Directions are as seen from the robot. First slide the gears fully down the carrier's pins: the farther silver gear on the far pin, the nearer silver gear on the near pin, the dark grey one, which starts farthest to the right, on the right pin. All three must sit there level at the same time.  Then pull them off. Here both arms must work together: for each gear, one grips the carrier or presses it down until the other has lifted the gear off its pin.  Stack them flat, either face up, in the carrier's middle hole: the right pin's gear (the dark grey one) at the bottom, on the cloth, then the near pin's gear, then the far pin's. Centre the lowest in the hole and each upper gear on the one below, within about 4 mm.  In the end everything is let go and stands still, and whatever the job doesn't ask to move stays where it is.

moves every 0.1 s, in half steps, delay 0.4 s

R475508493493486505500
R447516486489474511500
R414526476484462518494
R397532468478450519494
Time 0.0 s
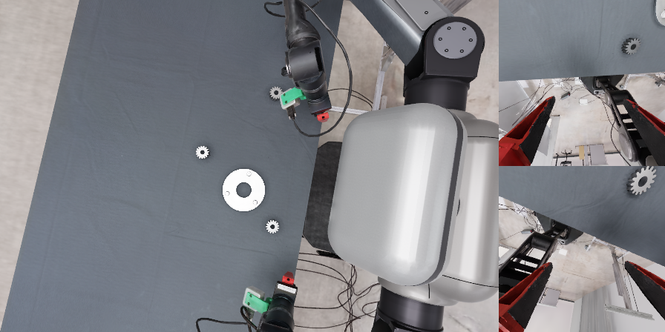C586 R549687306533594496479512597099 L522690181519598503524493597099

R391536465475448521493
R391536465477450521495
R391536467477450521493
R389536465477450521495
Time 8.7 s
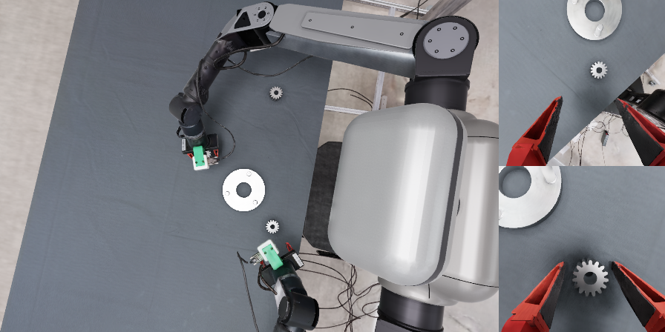C586 R464729273507590458401500484062 L517707203488595528584495554076

R523408475500500500460 L525558543509522505500
R540400454500500504460 L524558531502506496500
R571438426 L519534522
R588474408 L514510514
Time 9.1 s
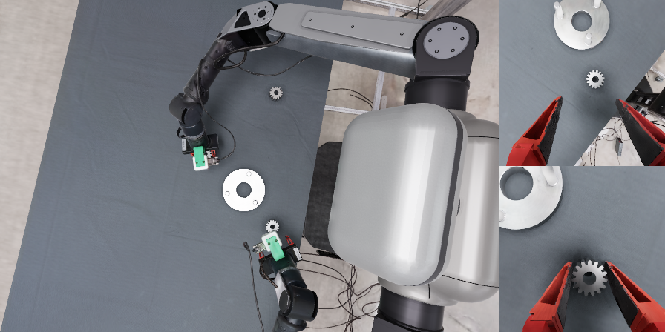C586 R465726273507590458401501484042 L516713210485592537593500538076

R578500417 L505500507
R563508427498494498490
R528520449
R507526459 L502498504
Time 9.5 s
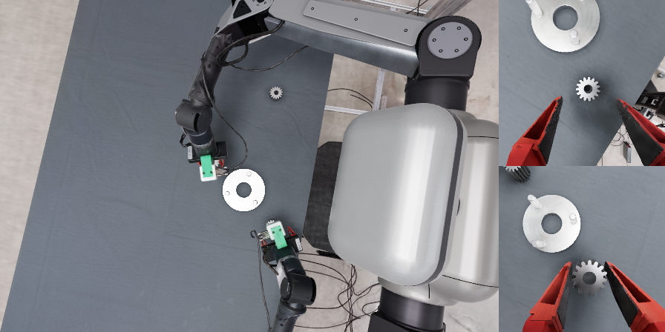C586 R474712263505591458401499487042 L519722214487591539594500533076

R501518474
R500506484
R499498494
R501498494
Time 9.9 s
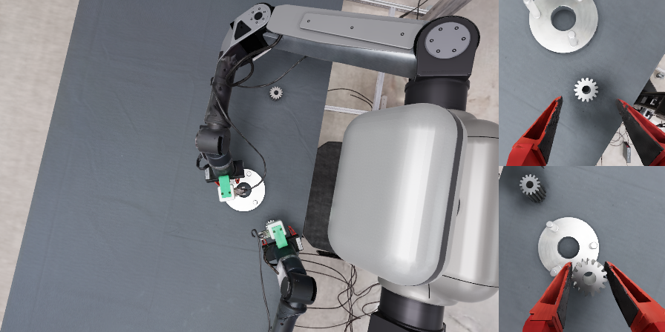C586 R484715251507591458401500485042 L519722215487591540595499533076

R500498496
R500498496
R500498496
R500498496
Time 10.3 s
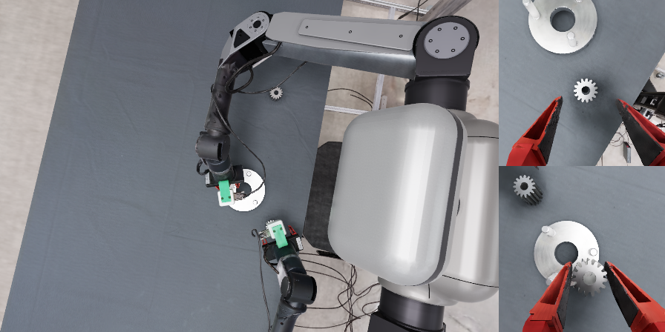C586 R484717249507591458401501485042 L519722215487591540595499532076

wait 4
R497504488 L491510511
R493508473 L483520522
R495510461 L487528523500500502491
R499510460 L494528519500500500491
R501512474 L500528514500500498490
R503516490 L501528510500500500494
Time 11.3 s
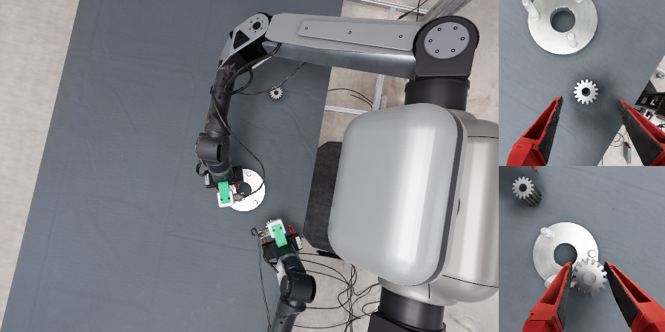C586 R483718247507591458401500485042 L519723216487591540595499532076

R502518500 L501518506
R502516502 L506508503
R502510500
R502506500
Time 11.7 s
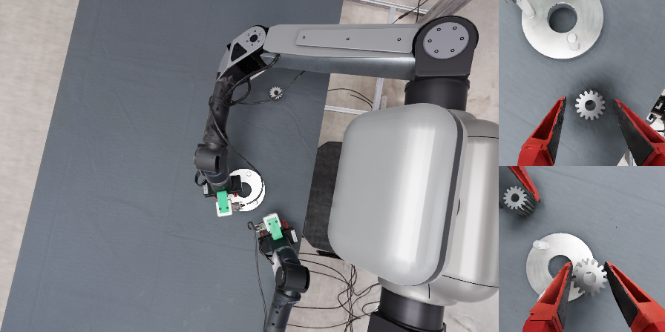C586 R482720241507590458401500485042 L516728219486591539595500532064

hold
hold
hold
hold
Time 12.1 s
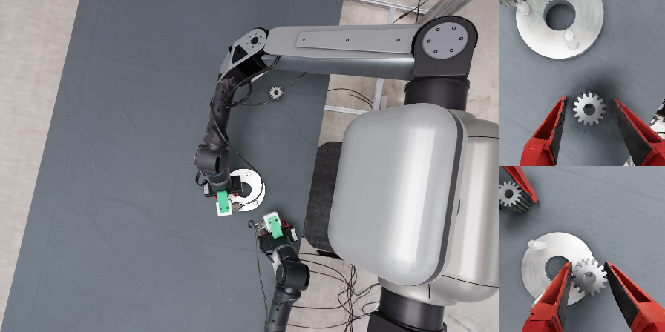C586 R482722241507590458401500485042 L517729220486591539595500532063

R502510500
R500520500
R500526500
R500526498
R500516498500500500514 L500500500500500500460
R500506498500500500514 L500500500500500500460
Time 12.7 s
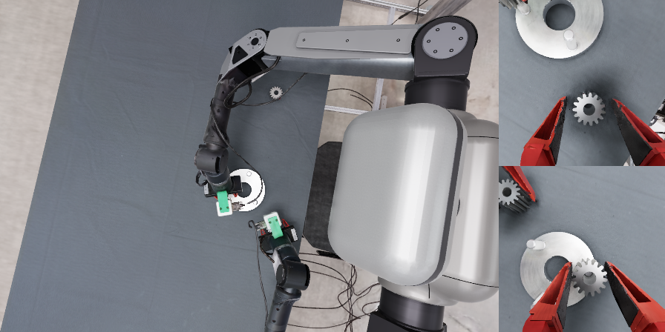C586 R482723241507591458401500485042 L517729220486591539595500532063

R498500500500500502512 L500500500500500500460
L500500500500500498460
L500500500500500498460
L500500498500500500460
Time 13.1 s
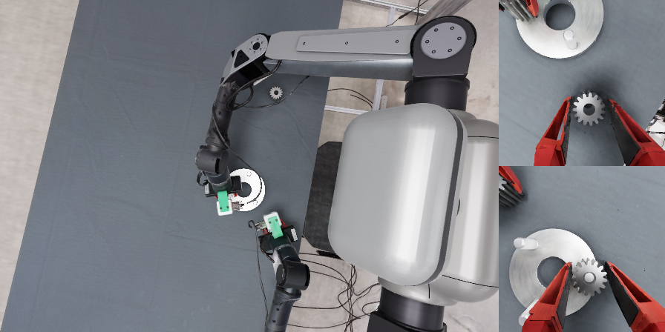C586 R482727241507591458401501485048 L517729220486591539595500532045

hold
R501474512 L498466498
R499446522 L496434498
R513442564500508500500 L453408519
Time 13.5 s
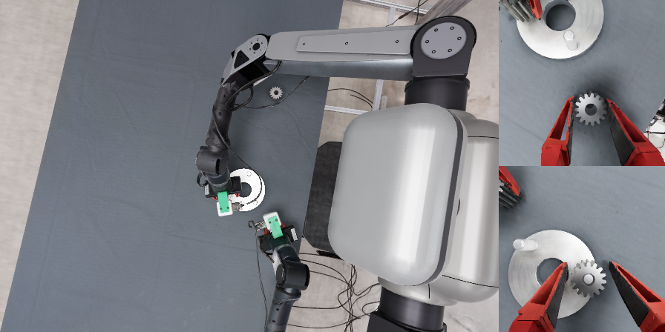C586 R482727241506591458401500485055 L517729220486591540595500532042

R526454602502518500500 L410402532
R543484630502522500505 L388434541503502510490
R548500637502524500505 L396468548505502511490
R554506637502526498505 L441504539503500508490
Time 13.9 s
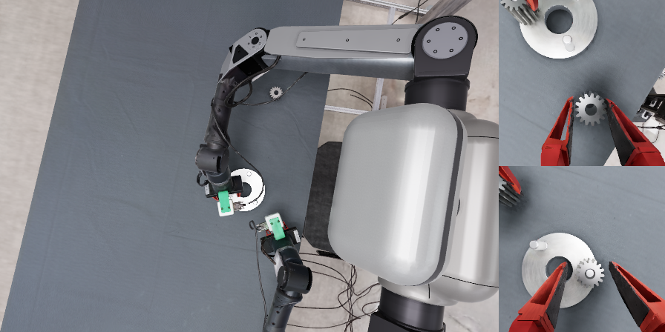C586 R483720242506590457401499484055 L518723219490592538594497533042

R558508636502526498500 L486520537
R557508634502526498500 L507516529
R559508634502526496500 L512508518
R559506634502526498506 L503500508
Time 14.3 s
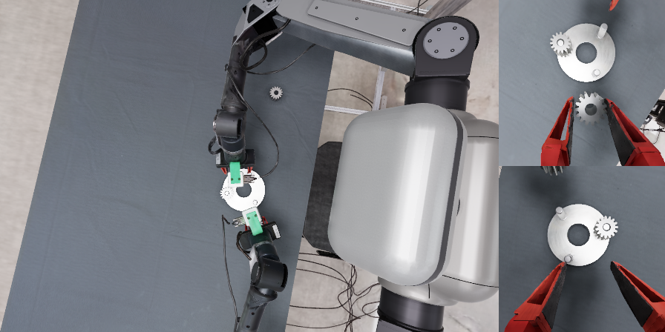C586 R492715263500590457400499497060 L502715225488591539594499533042

R560506636502526498506 L499498506
R562506636502526496505 L498496504
R562506638502526498500 L498496504
R561510632504526498500 L498496504
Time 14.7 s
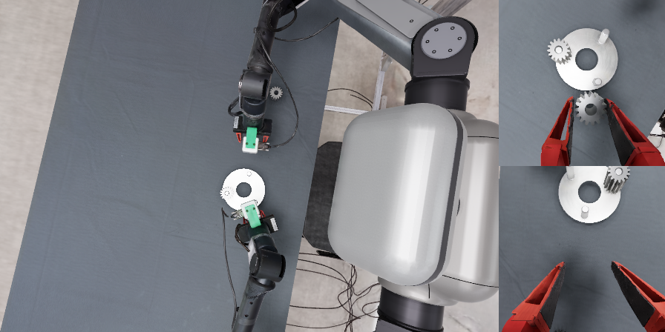C586 R503716287494590457401499512063 L502718229487591539594499533042

R559516630504526497500 L498496504
R546522600502516496500 L498498504
R537530577502508496500
R521522541
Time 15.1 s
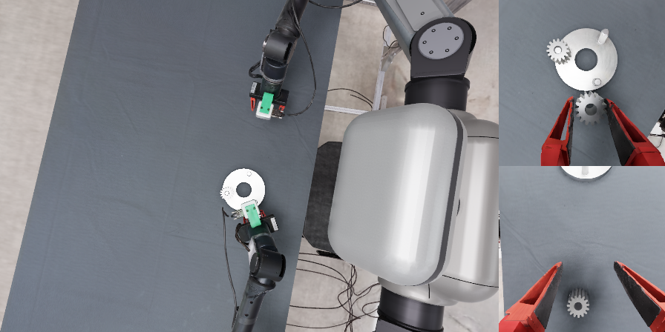C586 R514716310487590458404499528069 L502718229487591539595499533042

R512510516
R503502504
hold
hold
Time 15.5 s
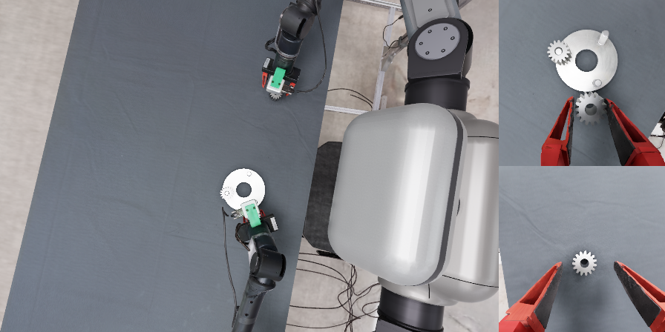C586 R521720327484590460406499535069 L501718229487591539595500533042

hold
R499522488 L502504518
R495540475 L506510537
R497544471498500500493 L510512550
R499538476498500500493 L514514550
R501522490 L514516534
R500508496 L514518518
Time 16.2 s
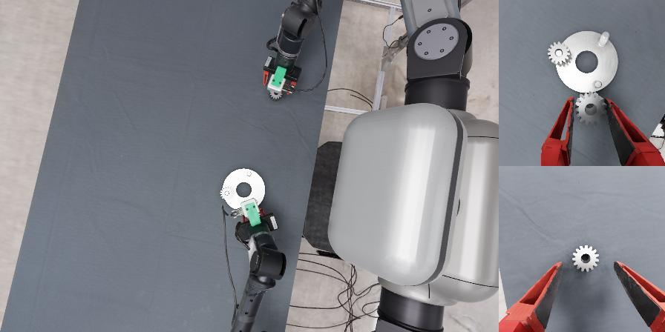C586 R522723327484591461407499536069 L501718231486591539594500533042

L510518503
L504518498
L502512498
L502508498
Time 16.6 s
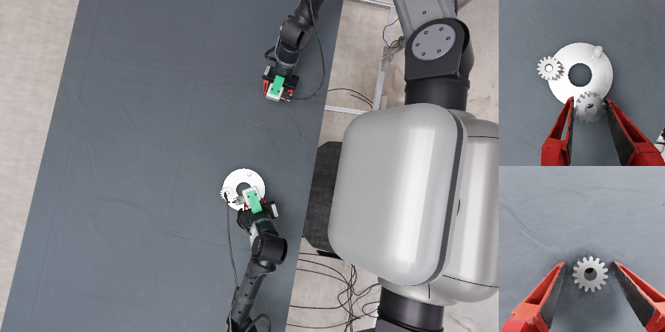C586 R522729324484590460407500536062 L502720238486591540595500532042

L502506498
L502504498
L502504498
L502504498
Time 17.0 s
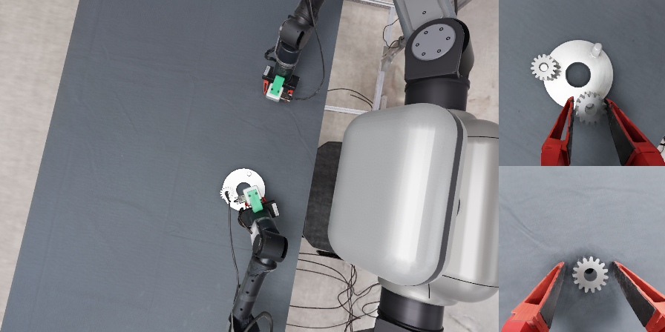C586 R521729324484590460407500536062 L503722239486591540595500533042

L502504498
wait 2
R500500500500500500460 L500510500
R500500500500500500460 L500520500
R500468500500500500460 L502524502
R500436498500500500460 L502524500
R480410461500500502460 L502514500500500498515
R464406433500500502460 L502506500500500498515
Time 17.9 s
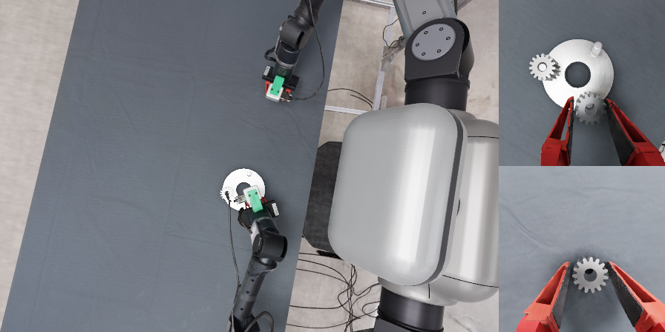C586 R521729324484590460407500536045 L503723239486591540595500532042

R447438389497494506490 L501474488498500500513
R439472366497492506490 L501446474
R439490354497490506490 L482450466518514502489
R439490350496492503490 L459472457536528502488
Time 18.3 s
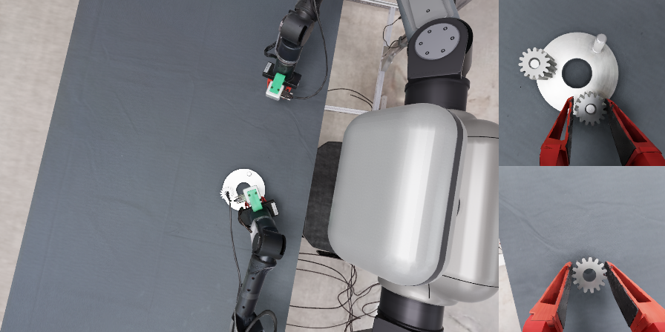C586 R521718321486591462408502539042 L503727239487591540595499532048

R441492354496492503490 L440502428538526501480
R441492356498492504490 L431516417536524500486
R456496380498492504490 L433518420538524499480
R469500402498492504490 L436516428541524497486
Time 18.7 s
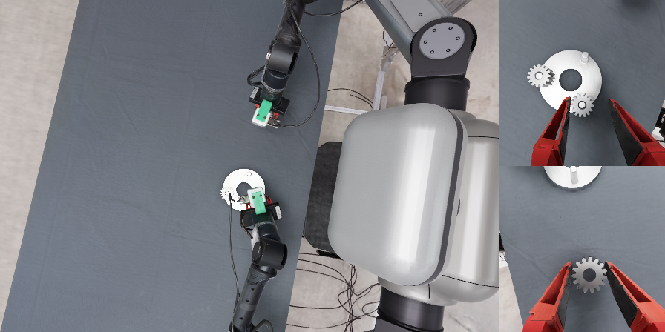C586 R512713302485591463408501539042 L505719240491587549597497524052

R486514434 L441518437539524495482
R494524453 L446512447545530493488
R501518472 L450506460545528493487
R504506484 L453498472543522495493
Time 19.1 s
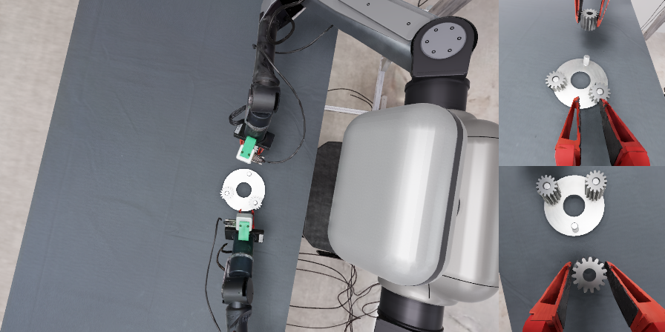C586 R501714275485591461407500537042 L495718230510564576599496490023

R499498494 L471500492523508495500
R498496498 L493504505505502495500
R498496498 L507498507
R498496498 L504498502
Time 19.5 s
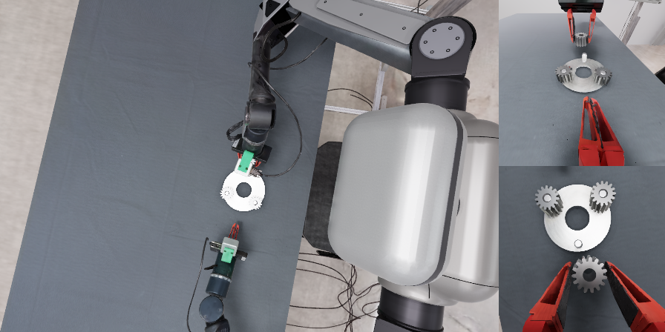C586 R499718268485591461407500536042 L487720220527543586595500470000

R498496498
R498496500
hold
hold
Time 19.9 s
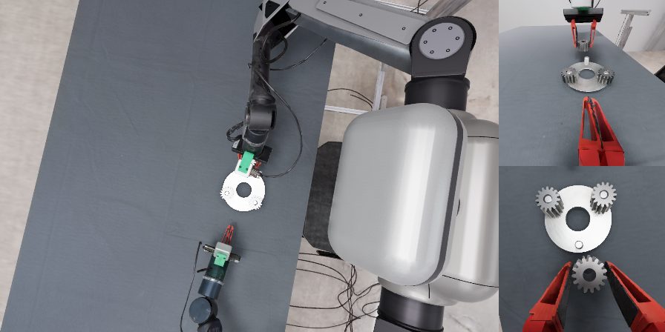C586 R499718268485591461407500536042 L485720220530538588595501468000

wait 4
R500504480
R499508462
R502510446
R505510444
R506512463
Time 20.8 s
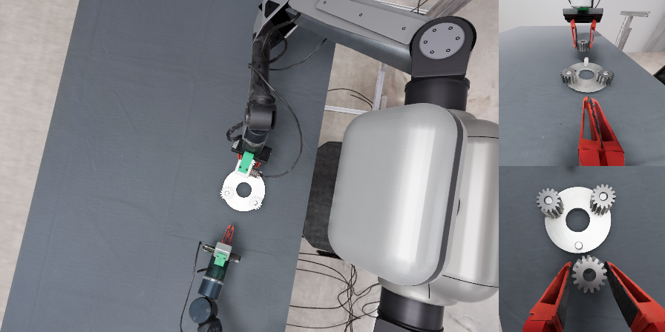C586 R499717267485591461407500536042 L485720220530537588595500467000

R506516481
R506518497
R504518500
R502512500
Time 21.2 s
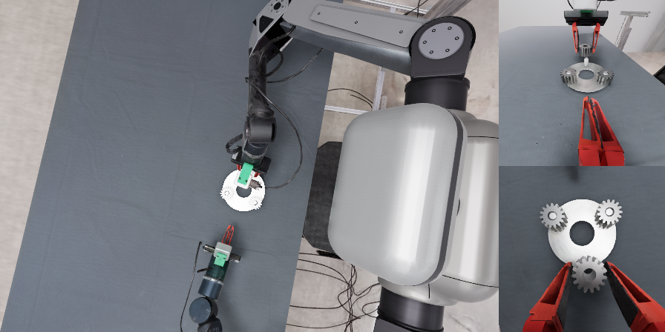C586 R499719259484591461407499536042 L485720220530537588595500467000

R502508500
R502506500
R502504500
R502504500
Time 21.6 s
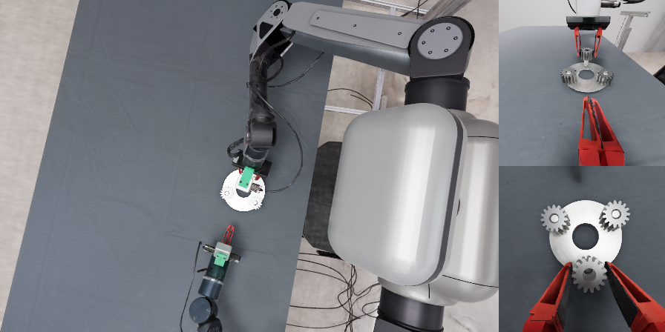C586 R499721258484591461407500536042 L485720220530537588595500467000

R502504500
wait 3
R500510500 L509510525
R498520500 L520520551
R500526498 L527530564500500502500
R500526498 L529532564
R500516498498500500514 L522532551
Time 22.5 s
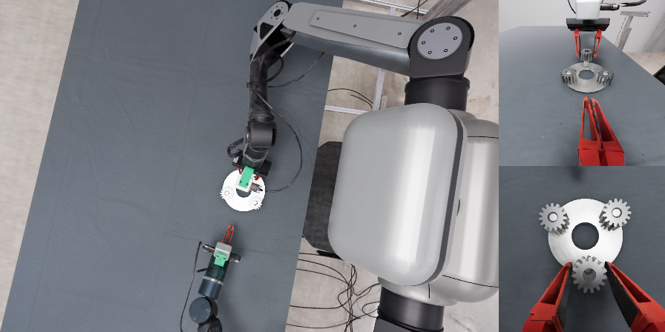C586 R499722258484591461407500536042 L485720220530537588595499468000

R500504498498500500514 L517530540
R500472502500500500512 L510526519
R499446508 L505522505
R495456505503474504500 L500520496
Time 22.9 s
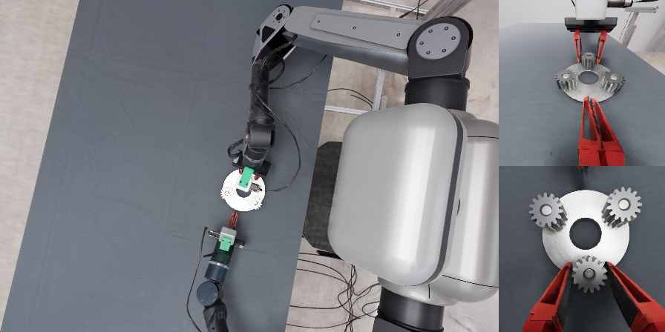C586 R499726258485591461407500536042 L488725229529538588595500469000

R494482503507448505500 L499520494
R494498503510442503506 L499526490
R494496501508440503506 L497532488
R496496500508440503506 L497532488
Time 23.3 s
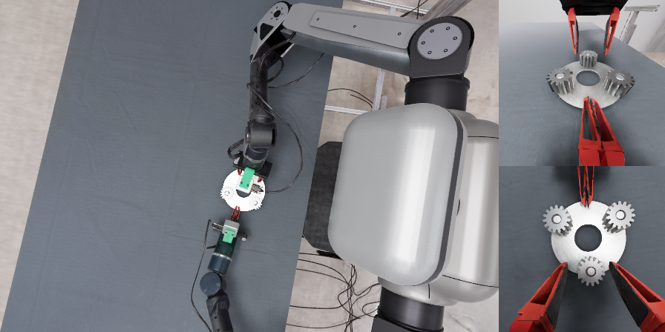C586 R500721257487590459405500531055 L490729234530537588595499468000

R494498501508440503500 L497530488496496503500
R496498500510438503500 L497530490494496503500
R496498500510438503500 L497530488494496503500
R498498498510438503506 L497530488493496505500
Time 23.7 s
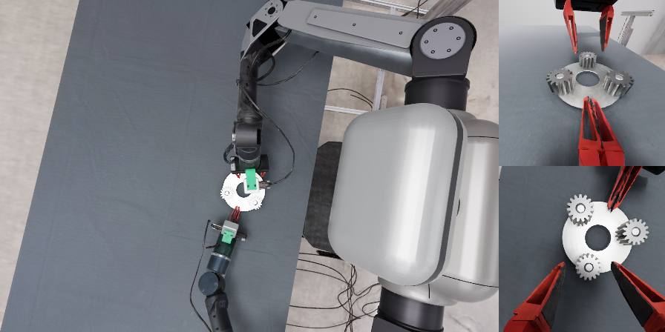C586 R500720258502592462401496487061 L490729234532534588594499467000

R498498498510440503506 L497530488493496505500
R498498498508438501506 L497530488493496505500
R498498498508438501500 L497530488493496505500
R498514498508460503500 L497530488493496505500
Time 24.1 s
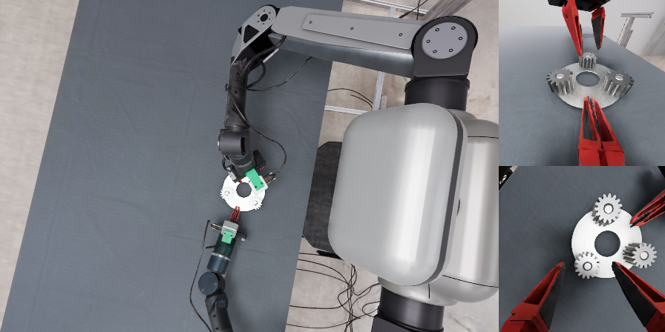C586 R500720258515595472418496443064 L490729234532534589594498467000

R500530496504480500500 L497530488493496505500
R502536498502492500500 L497530488493496505500
R504534500 L497530488493496505500
R504520500 L497530488493496505500
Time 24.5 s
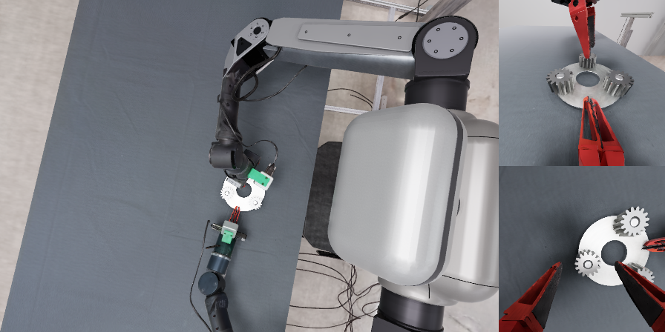C586 R499720258523596485450498413071 L490729234532534589594498467000

R502508502 L497530488493496505500
L497530488493496505500
L497530488493496505500
L497530488493496505500
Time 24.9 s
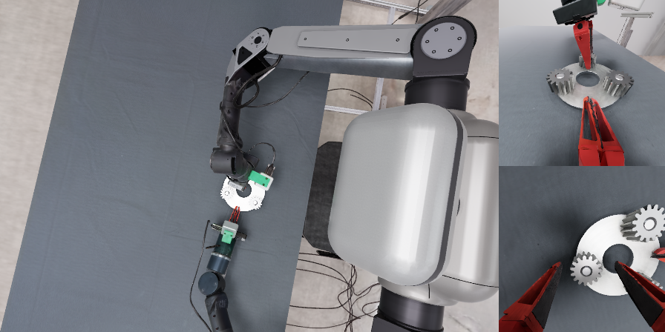C586 R499725258523597487456499410071 L490729234532534589594498467000

L497530488493496505500
L497530488493496505500
L497530488493496505500
L497530488493496505500
R502500504500500500481 L499530490493498505500
R501500506500500500481 L499530488493498505500
R501500506500500500460 L497530488493496505500
R502500502500500500460 L497530488493496505500
R502500502500500500460 L497530488493496505500
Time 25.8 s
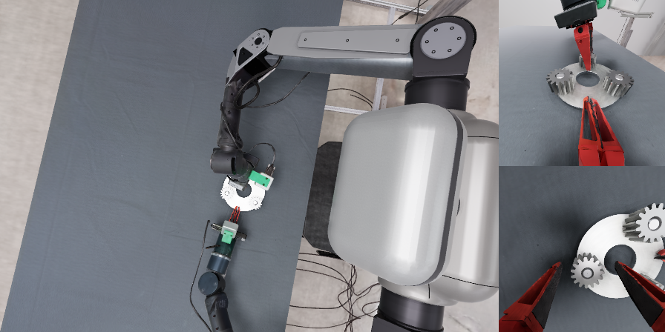C586 R499726258523597488456499410067 L490729234532534589594498467000

R502500502500500500460 L497530488493496505500
R502500500500500500460 L497530488493496505500
R500484498 L497530488493496505500
R498466496 L497530488493496505500
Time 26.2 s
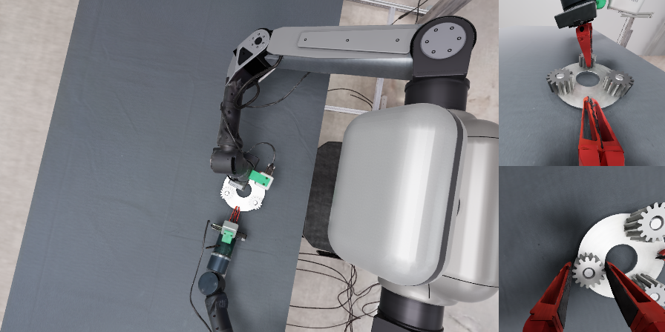C586 R500726258523597488456500410042 L490729234532534589594498467000

R496454498 L499530490493498505500
R496452502 L497530488493496505500
R489460476 L497530488493496505500
R482468448 L497530488493496505500
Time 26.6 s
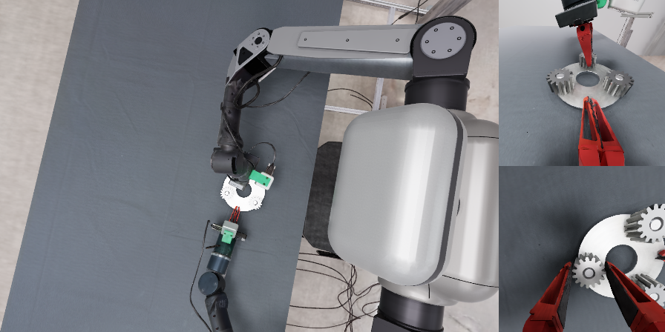C586 R500725258523597488456499410042 L490729234532534589594498467000

R478486429 L497530488493496505500
R483500421 L497530488493496505500
R492520449 L497530488493496505500
R499532472 L497530488493496505500
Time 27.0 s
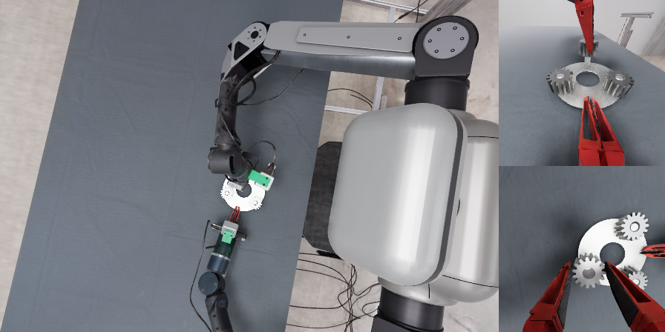C586 R499718257523597489456500410042 L490729234532534589594498467000

R503530488 L497530490493498505500
R500522496 L497530488493498505500
R498508498 L497530488493496505500
L497530488493496505500
